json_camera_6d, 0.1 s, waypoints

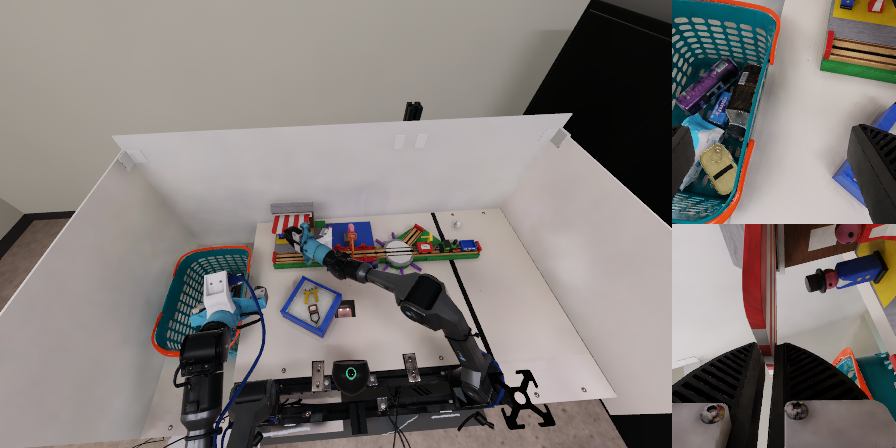R -167 33 881, -76 -38 53, 2 80 60, 5. L -260 191 669, -15 -10 98, 97 -19 13, 89. Camera 866, -1 -62 -79
{"right": {"position": [-0.167, 0.033, 0.881], "rotation": [0.654, -0.462, 0.599, 0.016, 0.800, 0.600], "gripper": 0.005}, "left": {"position": [-0.260, 0.191, 0.669], "rotation": [-0.177, -0.975, -0.132, 0.972, -0.194, 0.132], "gripper": 0.089}}

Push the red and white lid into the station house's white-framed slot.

{"right": {"position": [-0.168, 0.029, 0.887], "rotation": [0.650, -0.464, 0.602, 0.023, 0.804, 0.595], "gripper": 0.000}, "left": {"position": [-0.260, 0.191, 0.668], "rotation": [-0.176, -0.978, -0.116, 0.973, -0.191, 0.133], "gripper": 0.090}}
